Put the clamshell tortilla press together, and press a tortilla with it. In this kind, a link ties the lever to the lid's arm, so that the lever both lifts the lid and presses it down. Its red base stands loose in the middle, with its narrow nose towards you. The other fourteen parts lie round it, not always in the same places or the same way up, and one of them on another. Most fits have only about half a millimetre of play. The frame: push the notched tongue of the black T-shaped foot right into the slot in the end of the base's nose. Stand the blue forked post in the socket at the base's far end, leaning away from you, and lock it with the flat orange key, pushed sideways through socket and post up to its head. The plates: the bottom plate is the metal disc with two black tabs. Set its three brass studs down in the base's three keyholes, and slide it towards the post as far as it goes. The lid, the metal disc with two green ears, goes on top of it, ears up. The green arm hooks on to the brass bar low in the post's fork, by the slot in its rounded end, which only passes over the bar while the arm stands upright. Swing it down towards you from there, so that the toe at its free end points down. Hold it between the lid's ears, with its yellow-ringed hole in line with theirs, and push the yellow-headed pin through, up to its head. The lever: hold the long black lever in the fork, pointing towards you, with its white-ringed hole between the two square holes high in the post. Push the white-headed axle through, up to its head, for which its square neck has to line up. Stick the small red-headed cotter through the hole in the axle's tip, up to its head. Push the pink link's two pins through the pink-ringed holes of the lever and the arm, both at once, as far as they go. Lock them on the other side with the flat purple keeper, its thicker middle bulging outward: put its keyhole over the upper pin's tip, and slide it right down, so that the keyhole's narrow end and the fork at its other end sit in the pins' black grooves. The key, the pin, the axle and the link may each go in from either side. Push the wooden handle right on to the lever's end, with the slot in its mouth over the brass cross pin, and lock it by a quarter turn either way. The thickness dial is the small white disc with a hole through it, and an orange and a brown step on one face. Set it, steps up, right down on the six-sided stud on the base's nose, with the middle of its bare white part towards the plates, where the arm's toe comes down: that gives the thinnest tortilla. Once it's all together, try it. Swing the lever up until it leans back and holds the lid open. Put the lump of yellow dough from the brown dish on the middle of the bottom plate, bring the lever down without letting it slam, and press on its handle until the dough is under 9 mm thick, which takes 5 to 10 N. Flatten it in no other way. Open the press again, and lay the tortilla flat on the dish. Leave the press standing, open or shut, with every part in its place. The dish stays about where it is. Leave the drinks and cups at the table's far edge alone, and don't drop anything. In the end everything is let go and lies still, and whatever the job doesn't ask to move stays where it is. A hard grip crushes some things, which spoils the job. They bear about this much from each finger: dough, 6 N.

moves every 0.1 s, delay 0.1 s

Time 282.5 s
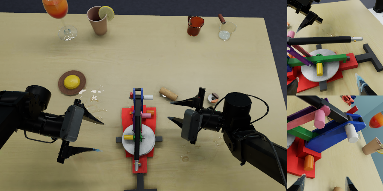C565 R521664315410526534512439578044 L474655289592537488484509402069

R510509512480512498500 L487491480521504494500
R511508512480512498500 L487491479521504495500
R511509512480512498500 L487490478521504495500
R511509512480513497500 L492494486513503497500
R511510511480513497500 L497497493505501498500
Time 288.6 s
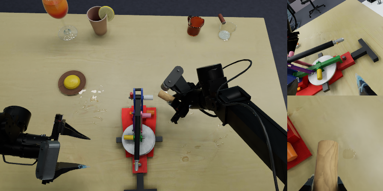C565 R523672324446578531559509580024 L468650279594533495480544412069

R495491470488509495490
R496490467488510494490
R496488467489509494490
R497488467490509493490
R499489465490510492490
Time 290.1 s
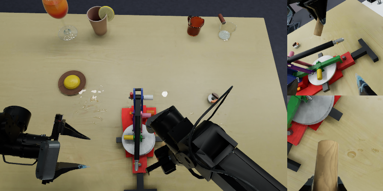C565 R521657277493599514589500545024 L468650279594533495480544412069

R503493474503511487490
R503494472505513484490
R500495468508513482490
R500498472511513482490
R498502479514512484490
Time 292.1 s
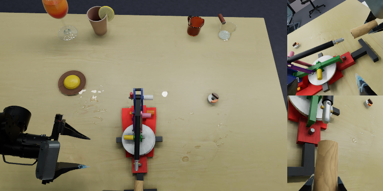C565 R500667254536555576588452493024 L468650279594533495480544412069

R497496509504498499490
R498496511504498498490
R498496512503498498490
R498496511503498498490
R498496507503498499490
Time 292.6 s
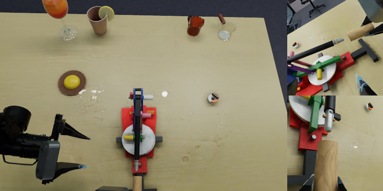C565 R499667257535553577588453492024 L468650279594533495480544412069

R498496504503498499490
R499496503503498498490
R499496503503498498490
R499496503503498498490
R500497502
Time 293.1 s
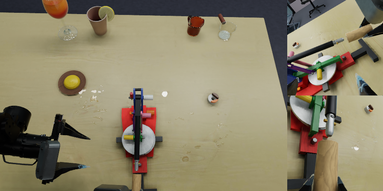C565 R499666258535552578588453492024 L468650279594533495480544412069

hold
hold
hold
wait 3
R500500500501500499490
R500500502
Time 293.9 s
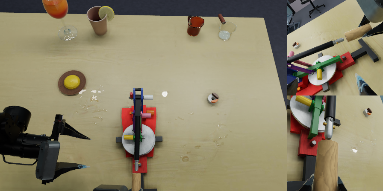C565 R499665258535551579587452493024 L468650279594533495480544412069

R500499503502500499490
R499498506
R500498508
R500499506
R500499506
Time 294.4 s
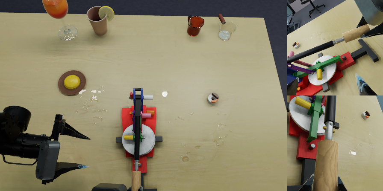C565 R499665260535548580586450492024 L468650279594533495480544412069

R499499507
R499498507
R500498508
R500497508
R499497507
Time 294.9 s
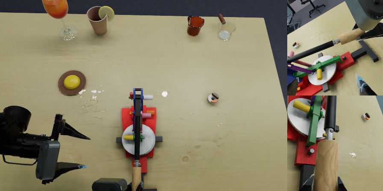C565 R499665263536548580586450492024 L468650279594533495480544412069

R500497507
R499497508
R499497507
R499497506
R499497506
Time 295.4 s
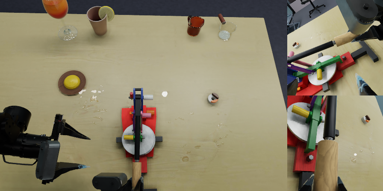C565 R499665266536548580586449492024 L468650279594533495480544412069

R499497505
R499497504501501502490
R499497503501501503490
R499497502
R500497502
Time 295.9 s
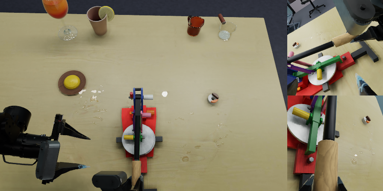C565 R498665266535548580586450492024 L468650279594533495480544412069

R500497502
R500497502
R500498502
hold
hold
hold
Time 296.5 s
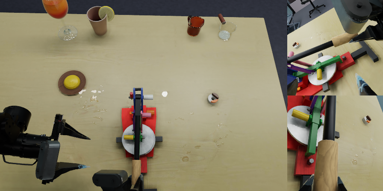C565 R498664267535549580587451492024 L468650279594533495480544412069

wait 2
R499499500501499502490
R499499501501499505490
R498499501501498511490
R497499501501498517490
R495499501501498521490
R494499502502497522490
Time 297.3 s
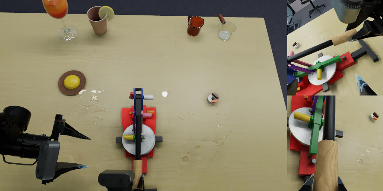C565 R499664267526554580593464493024 L468650279594533495480544412069

R494499502502497523490
R493499502502497524490
R493499502502497524490
R493499502503497524490
R492498502503497524490
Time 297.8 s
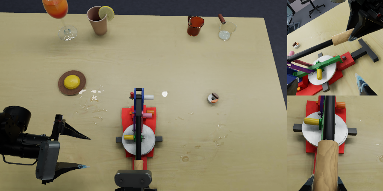C565 R499665267503559581600497498024 L468650279594533495480544412069

R492498501502498524490
R492498501501497524490
R492498501501497525490
R492498501501497525490
R492498500501497525490
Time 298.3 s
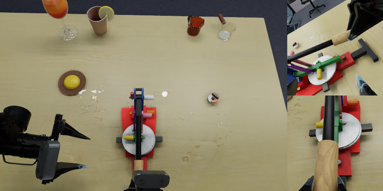C565 R498665267480555581595531502024 L468650279594533495480544412069

R492497500502497525490
R493497500502496524490
R493497500501496524490
R493497500501496524490
R493496500501496525490
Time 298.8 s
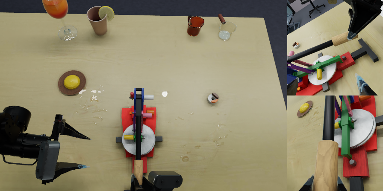C565 R497664267460544580579561507024 L468650279594533495480544412069

R493496500501496526490
R494496500501496525490
R494495499501496525490
R495495499501496517490
R496495499500497510490
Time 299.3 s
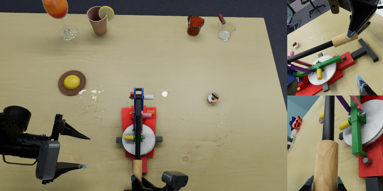C565 R496664267444527578554583510024 L468650279594533495480544412069

R496496499500498504490
R496497499500499503490
R497497499
R497497500
R497498500
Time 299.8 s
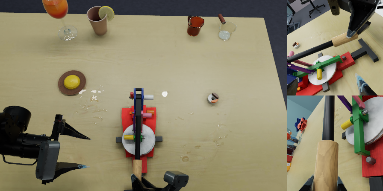C565 R496664267442525578550586509024 L468650279594533495480544412069

R497499500
R498499499
R498499499
R498499499
hold
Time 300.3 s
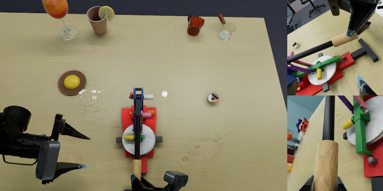C565 R496663267442525578549587509024 L468650279594533495480544412069

hold
R499500499500499500518 L502501501503500500500
R499500499500499500518 L504502501507501500500
R499500499500499500515 L508504502513501499465
R500501498 L511505503517501498465
R503501496 L513505505520501497476
R505500493 L514503506522502496494
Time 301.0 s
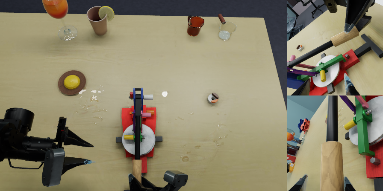C565 R495662267441523578548587510040 L471652278594533499479557421038

R510500487499501498500 L514503506522502495500
R513499483 L514503505522502494500
R516500481499502497500 L514503506522502494500
R516501481498501496500 L514502506522503494500
R512507485497501491460 L514501506522503493500
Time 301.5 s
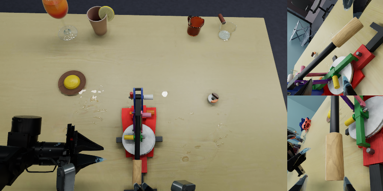C565 R500660260441524577548587510040 L477656280596527506480580444035

R508512489496501487460 L514501505522504493500
R504518493495500482474 L514502505522504493500
R502519496495500480494 L514503504522504493500
R502521497494500478500 L514503504521504492500
R502521496494500478500 L514501505522505492500
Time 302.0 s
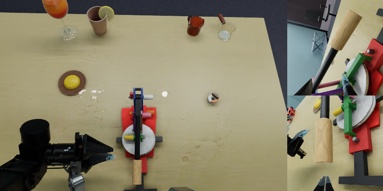C565 R501664256447540575565576506000 L483658281598516506486595473035

R503522496495500478500 L514501504522505492500
R503522495495500478500 L513501503522505492500
R504521496495500477500 L513502503521505491500
R504520496496500477500 L513501504521505491500
R505519496496500477500 L508498503515502494500
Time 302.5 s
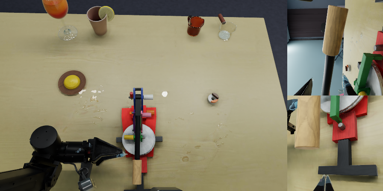C565 R499672254461560570586552503000 L490661282600504500496600504035

R505519496496500477500 L503496503508500497500
R506517497497501478500 L501497503503499499500
R506516497498500480500 L500499503
R507510499499501486500 L500499503
R506508499500501488500 L500500503
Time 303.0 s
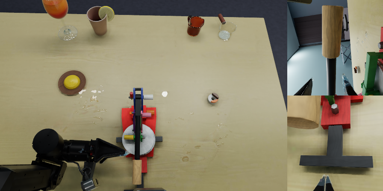C565 R499680252480573566597524503000 L491660282600501497500599513035

R505507499500501488500 L500500503
R506508499500500487500 L500500503
R507507500500500487500 L500499502
R506507499500500487500
R505507499500500488500
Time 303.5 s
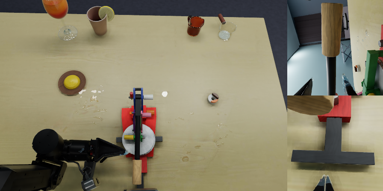C565 R499683251491576564600509503000 L491660282600501498500599514035

R506504500501500491500
R507501501502501495500
R507499501502501497500
R506499502502501497500
R506499502502501497500
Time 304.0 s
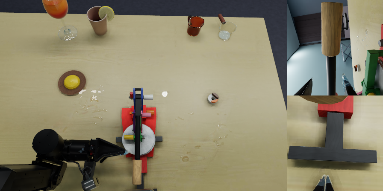C565 R499685251496577563600503503000 L491660282600501499500599514035

R506499502502501497500
R504499501
R502500500
hold
hold
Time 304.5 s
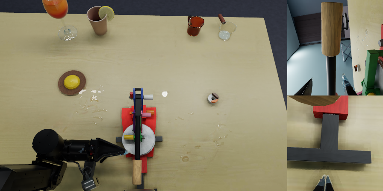C565 R500685251498576564600500503000 L491660282600501499500599514035

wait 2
R500500502
R500500503
R500500506
R500500508
R500500508
R499500508
R499500506
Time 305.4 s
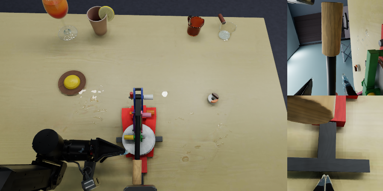C565 R500684254499576565600500501000 L491660282600501499500599514035

R500500506500499500500
R499499504
R500499504
R500499504
R500499504
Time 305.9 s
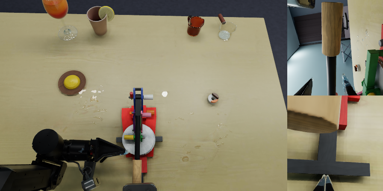C565 R500685255499576565600499503000 L491660282600501499500599514035

R500499504
R500498504
R500498504
R500500500500500500500
hold
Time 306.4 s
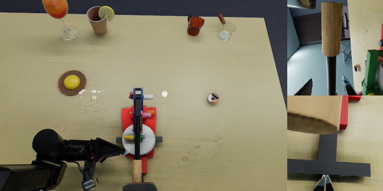C565 R500685255498577564600500503000 L491660282600501499500599514035

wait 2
R501500492 L512501499
R503500484501500501500 L524502498501499500500
R518497486 L527502498
R528496490 L520503500
R529495496 L514503501
R516498496 L509502500
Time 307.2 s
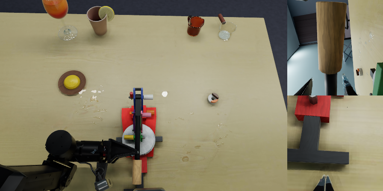C565 R507683252498576565600501503000 L500660282600501499499599515035

R513499496 L504502500
R514499496 L501502501
R514499496
R511499496
R509500496
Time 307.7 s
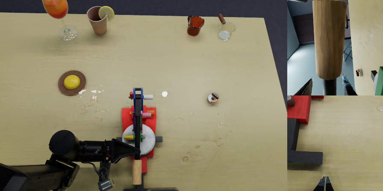C565 R514681252498575566600502502000 L501660282600501500499599514035

R509501496
R509501496
R508501496
R508501495
R506502495498499498500
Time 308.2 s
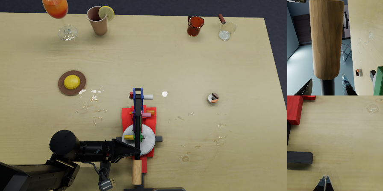C565 R518681252497575566600502502000 L501661282600501500499599515035

R503502496498499498500
R501503496
R500502496
R500502496
R500502496
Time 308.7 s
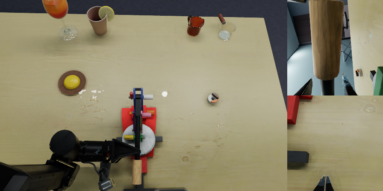C565 R519680252498575566600501502000 L501661282600501500499599515035

R500502497
R499502497
R499502497
R500501498
hold
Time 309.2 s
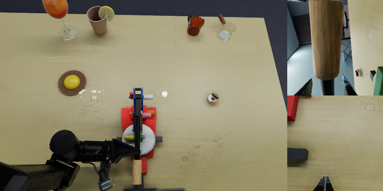C565 R519681252498576565600500503000 L501661282600501500499599515035

hold
L500500499500500500465
L500500499500500500465
L500500500500500500478
L500500500500500500487
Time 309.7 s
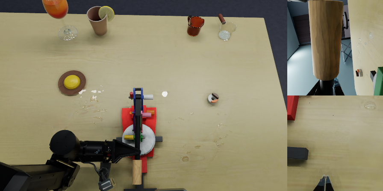C565 R519681251498576565600500503000 L501661282600501500499599515014

L500500500500500500487
L500500500500500500487
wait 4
R503499501497498499500 L500495499497500500490
R505498501495496498500 L500491499493500500490
R510497502491493495500 L500482499486500500490
R514496502488490493500 L500476499481500500490
R516494503486487493500 L500472501478500500490
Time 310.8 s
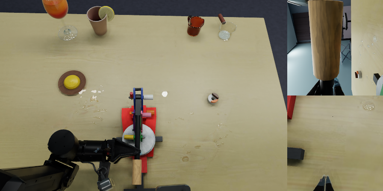C565 R521680252498581558600498507000 L501657282600501499500600505014

R515493504485485494500 L500470503477500500490
R514493505484483496500 L500470506476500500490
R514493505485482497500 L499470507476500501490
R512492506486481499500 L499471509476500501490
R510492507486480501500 L500472511476500500490
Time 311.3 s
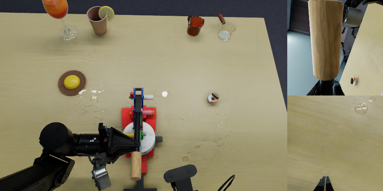C565 R530676256494593537596495528000 L501644283600499499500596471014

R508492509488479503500 L500473513476500500490
R507491510489479505500 L500473515476499500490
R504491512490479507500 L500474517475499501490
R502491514491479509500 L499475518475500501490
R500491516493478510500 L499477520475500500490
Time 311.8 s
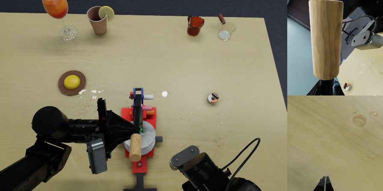C565 R534672262482597516585507552000 L501633289600498499501580441014

R498490518495478512500 L499479521476499500490
R496491520497479513500 L499480523476499500490
R494491521498480514500 L499482524476499501490
R492490523500480516500 L499484525476499501490
R490489525501481517500 L499486526476499500490
